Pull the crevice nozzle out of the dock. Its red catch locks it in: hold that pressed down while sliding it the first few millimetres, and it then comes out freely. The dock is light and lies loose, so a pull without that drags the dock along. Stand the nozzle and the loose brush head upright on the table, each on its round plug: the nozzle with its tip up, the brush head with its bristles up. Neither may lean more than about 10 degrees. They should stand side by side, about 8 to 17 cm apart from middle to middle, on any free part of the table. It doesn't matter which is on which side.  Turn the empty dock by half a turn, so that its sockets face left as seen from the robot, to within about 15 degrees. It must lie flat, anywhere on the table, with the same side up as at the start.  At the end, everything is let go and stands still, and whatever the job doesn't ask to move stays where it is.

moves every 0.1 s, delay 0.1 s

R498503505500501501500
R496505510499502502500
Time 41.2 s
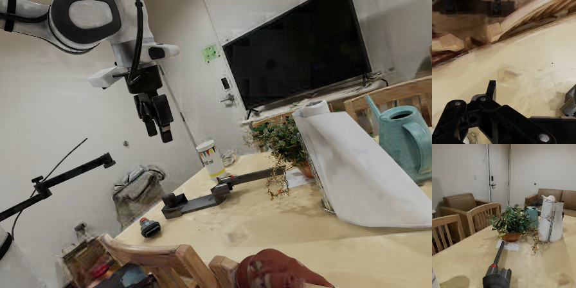C513 R458525409479597509449481584088e380426332

R491513525498505504474
R486520540497508507474
R482529557497511509476
R480535567496513511485
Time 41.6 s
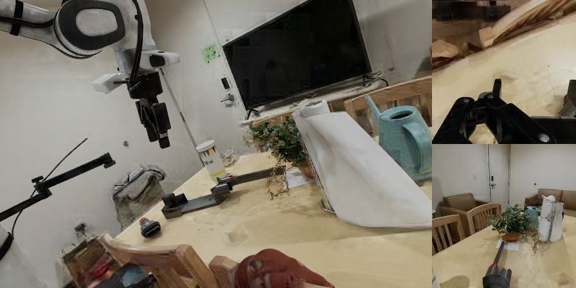C513 R454528415476597509454481586073e384426335

R479540574495515512494
R479541577494515513500
R480541578494516513500
R481541578494516513500
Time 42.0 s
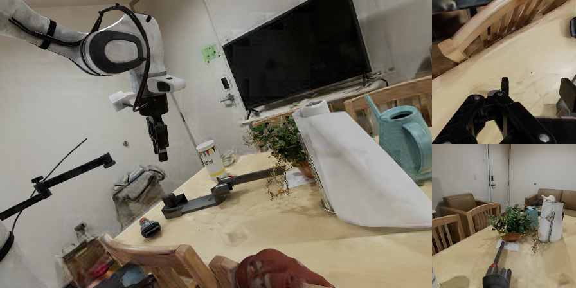C513 R446539435466594508468481593062e395425348

R481540577495516513500
R481540577495516513500
R480540578495516514500
R479540580495516514500
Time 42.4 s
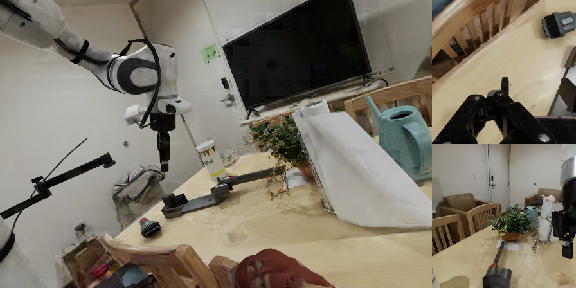C513 R438551456456589508484483597062e408430365

R478541581495516514500
R478541581494516513500
R478541581494516513500
R478541582494517514500
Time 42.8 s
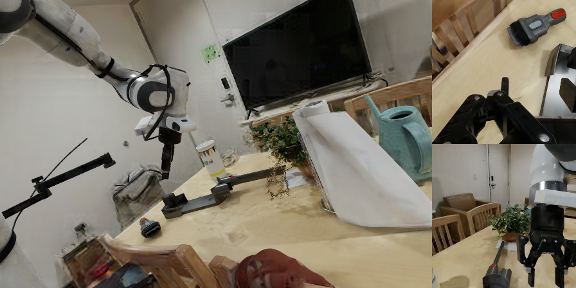C513 R430562477446583511501488599062e417440381

R478541582495517514500
R479541581495516514500
R481538575496515512500
R483535570496514512500
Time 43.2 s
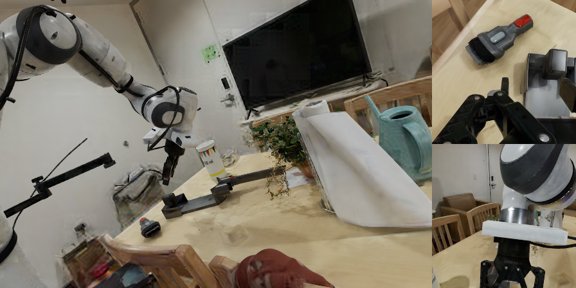C513 R422574498437577515517495598062e424454396

R488526555497511509500
R493518542498509507500
R497509527499506505500
R500502516499504503500
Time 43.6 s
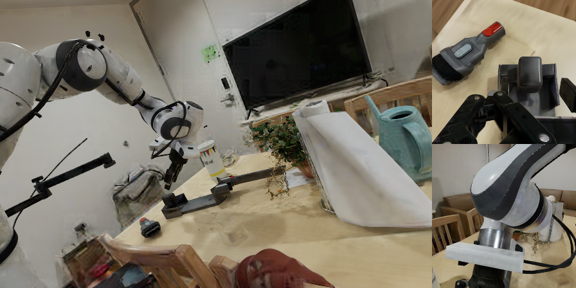C513 R418582512433572518526499597062e426468405

R501498509500503502500
R500496505500502502500
R498497503
R498497502499502502500
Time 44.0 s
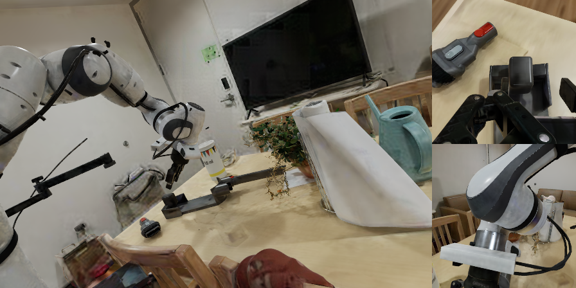C513 R418583515433572520528499596062e427470407

R498498502499502502500
R498498502
R498498502
R497498502
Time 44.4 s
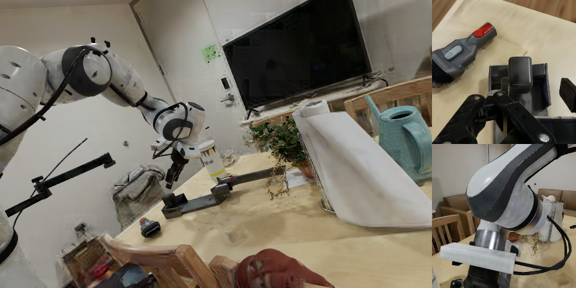C513 R418583515433572520528499596062e427470407

R497498501
R498499501
R498499501
R498499501
R498499501
R498499501
hold
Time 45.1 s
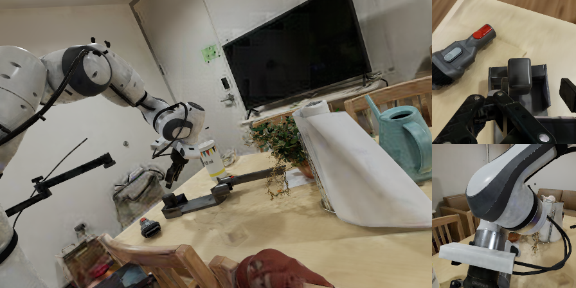C513 R418583515433571520529500596062e427470407

hold
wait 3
R497503499
R494507499
R488515499500501501500
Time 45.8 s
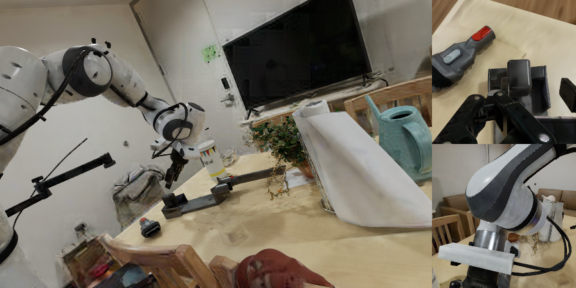C513 R417583515433571520529500596062e427471407

R484522499500502500500
R483527499
R484530499501503498500
R486528499501502497500
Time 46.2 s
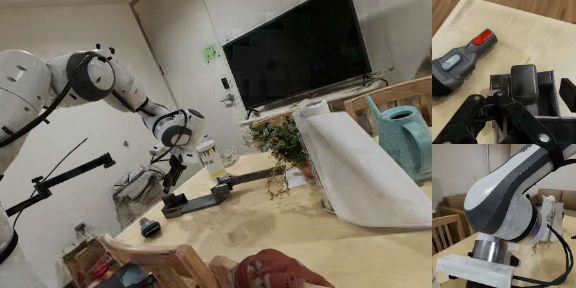C513 R413588516431569520531503595062e426473408

R490524498502501497500
R494520498502500497500
R497517498502500497500
R500512498503500497500
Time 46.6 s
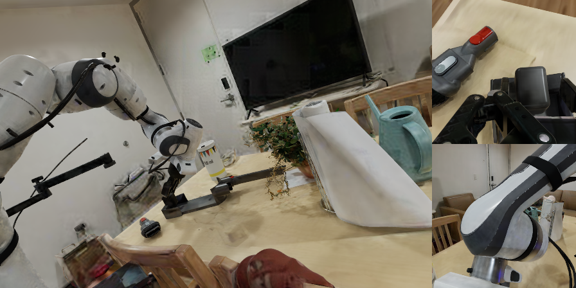C513 R409595516431570520532504595062e425476410

R501508499503500497500
R502503499503500497500
R502500499503500497500
R502499499503500497460
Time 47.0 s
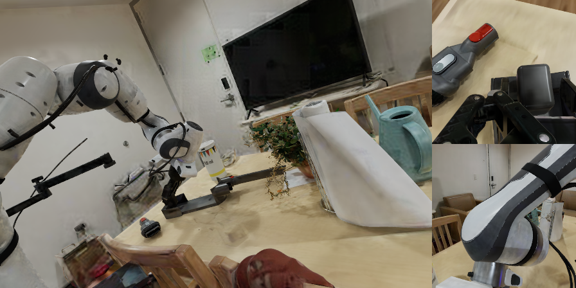C513 R408596515431570521532503595062e425477411

R503499499503500497460
R503499499502500497460
R503499498502500497460
R503499498502500497460
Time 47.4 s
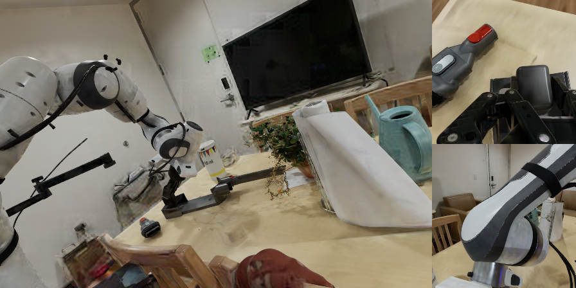C513 R408596516431569521532503595039e425477411

R503499498502500497464
R503500497502500497465
R503499497502500497465
R502496497502500497490
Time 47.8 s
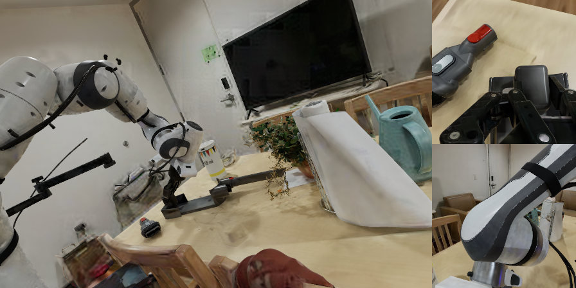C513 R408596516431569521532503595036e425477411

R502493498502500497490
R500487498502504497490
R499480499502508497490
R497479498502513497490
R496479495501516497490
R497482491500519497490
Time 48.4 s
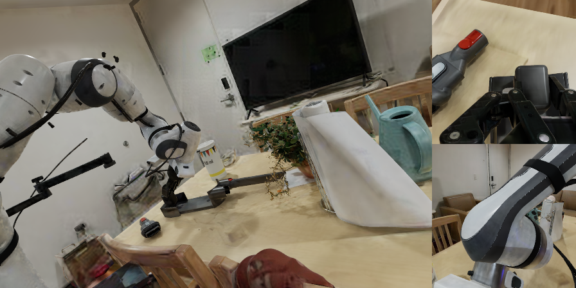C513 R408595519434569529541501591036e425475410

R499485488499520498490
R502487486499521498490
R505488485499521498490
R506489484499519498490
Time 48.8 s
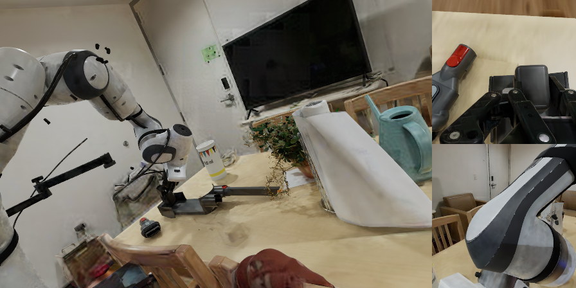C513 R407594519442569542559501581036e423469408

R507490484499517498490
R506494485500512498490
R505498487500508497490
R503502489500504497490
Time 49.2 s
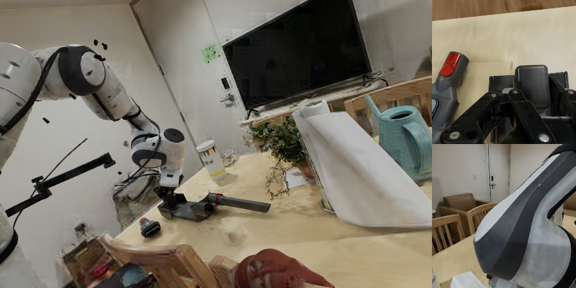C513 R408594518450570551572502569036e423467407

R502505490
R502505492
R502505493
R502504494
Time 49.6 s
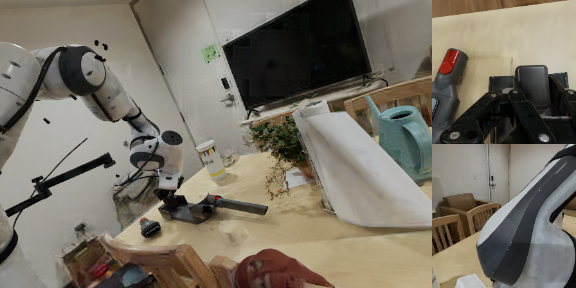C513 R409596517451571552574502567036e423467406

R502503495
R502502495
R502502495
R502502495
R502502495
R502502495
R502502495
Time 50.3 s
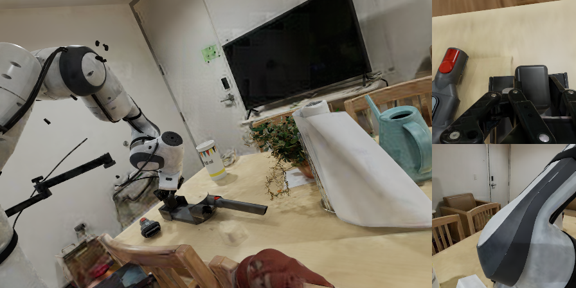C513 R409596517452571552574502567036e423467406

R502502495
R502502495
R502502496
R502502496
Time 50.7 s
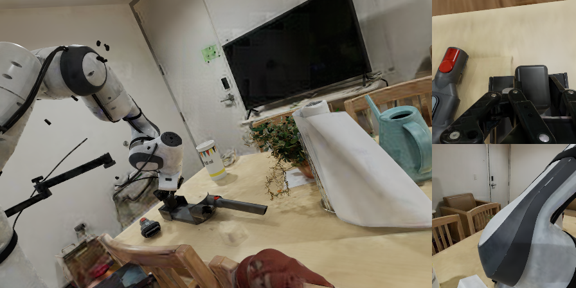C513 R409596516452570553574501567036e424467406

R502502496
R502502496
R501502498
R501501499
R501501499499499499527
R501500499499499499527
R501500499499499499527
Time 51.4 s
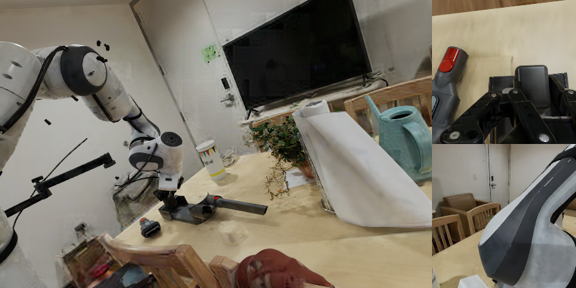C513 R409596516452570553574500567039e424467406

R501499500500499500520
R502492500500500500512
R503487500
R505472497
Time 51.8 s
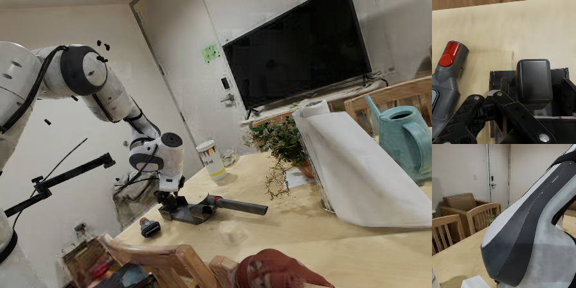C513 R410597515453571552574500567062e424466406

R507458493
R512447486
R516441479498499501500
R526448466496499501500
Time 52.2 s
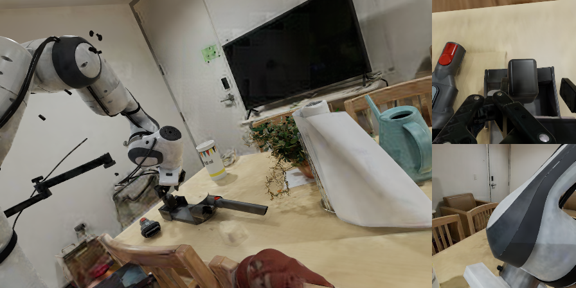C513 R414590514455571554575497566062e424461402

R535459456494498500500
R547475445492498499500
R554486440490498498500
R558493438490499497460
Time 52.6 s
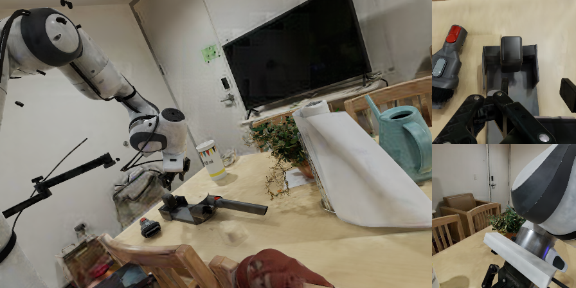C513 R428581503458575551574496567062e423452394

R558495439490499497460
R556495441490499497460
R555495444490499497460
R551494449491499498460
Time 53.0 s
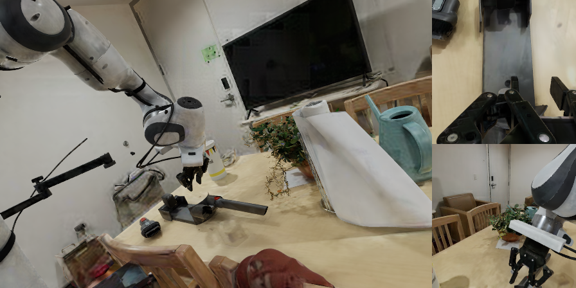C513 R449584484463582544573496568038e426448387

R547493454491499498467
R534492466493500499476
R522490476494500500485
R508489489496500501494
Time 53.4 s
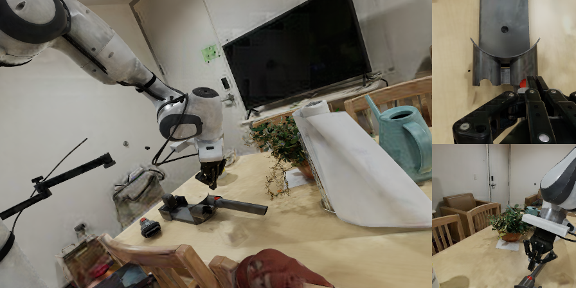C513 R465586470467586538573497568003e428447384

R499488496497500502500
R495488500497500503500
R494488501497500503500
R494488501497500503500
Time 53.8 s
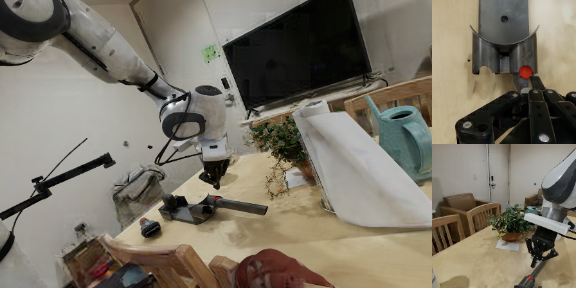C513 R468586467468587537573497568000e429447383

R495488501498500502500
R495488502498500502500
R495487502498500502500
R495487502498500502500
R495488502498500502500
R495488502498500502500
R495488502498500502500
R495488502498500502500
R495488502498500502500
R496489501
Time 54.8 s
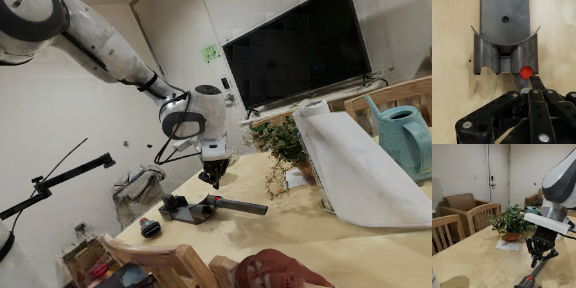C513 R467585467468587537573498569000e429446383

R497492501
R499496500
hold
R500502498
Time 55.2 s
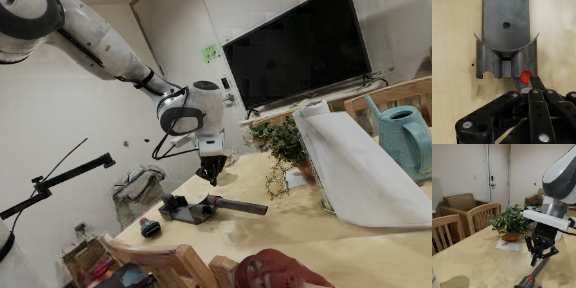C513 R466582468467587536573499569000e427445382

R500502498
hold
hold
hold
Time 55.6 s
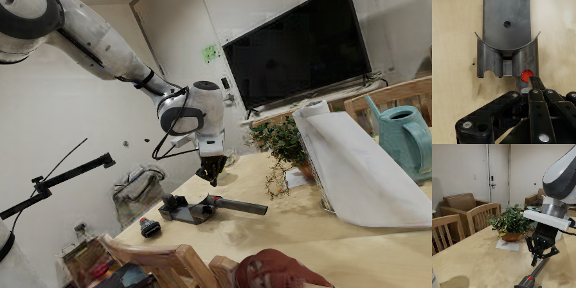C513 R466583468467587536573500569000e427445383

hold
R499504503
R498507505
R497514509500501500500
R496521513500502500500
R496527515
R499530517501503499500
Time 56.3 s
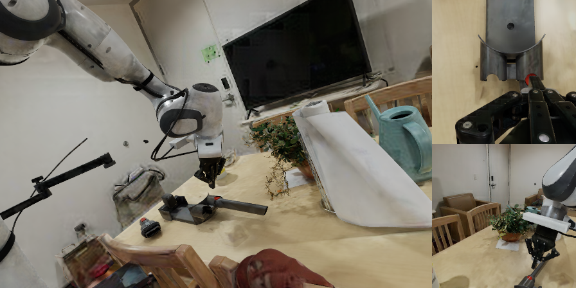C513 R464584468465587534572502569000e427446384

R503528517502504499500
R505526516502503499500
R507523514502503499500
R507521513503502498500
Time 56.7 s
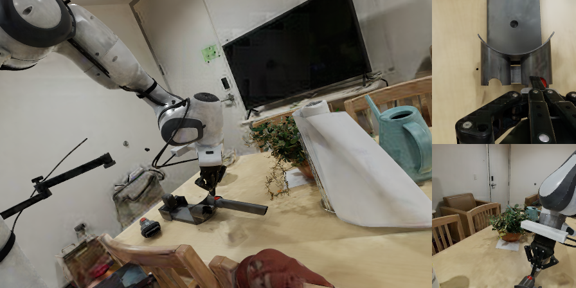C513 R462591469465588533573503568000e429449387

R507520512503502498500
R506520512504502498500
R506518511504501498500
R506516511504501498500
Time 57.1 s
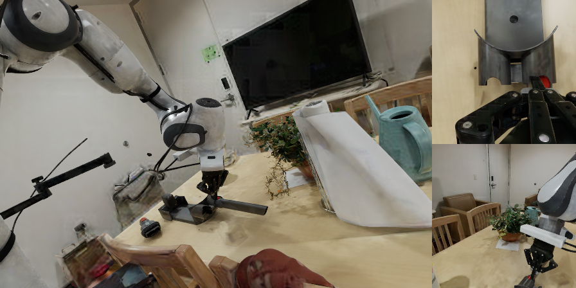C513 R462594468466588533574504567000e430451388

R506514511503501498500
R507513511503501498500
R507513511503501498500
R507513511503501498500
R506513511503501498500
R506513510503501498500
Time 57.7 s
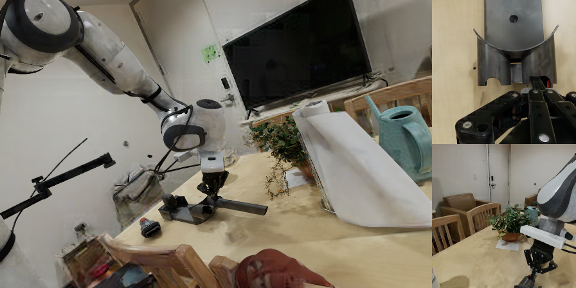C513 R462595469466588534574503567000e430451388

R505512509503500499500
R505511507
R505511507
R504511506
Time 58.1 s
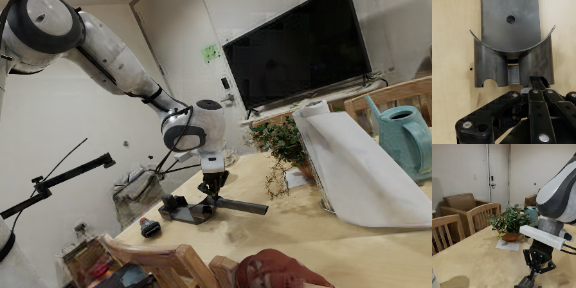C513 R462595470466588534574502567000e430452389

R504511506
R505512504
R507512503
R509513499
R511514496
R513515493
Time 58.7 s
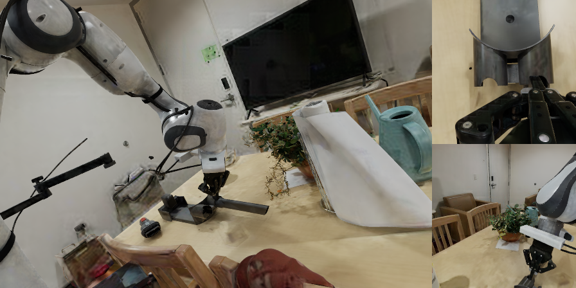C513 R463595469466588535574502567000e431452389

R513516492
R509515493
R506512496
R504497498
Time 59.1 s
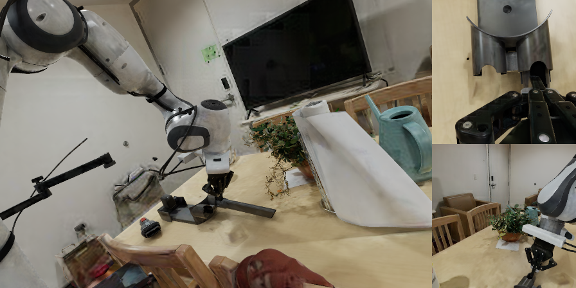C513 R466596467467587535574501567000e432452388

R504483499
R507477495502500501540
R509473492504500503540
R513483483506500506540
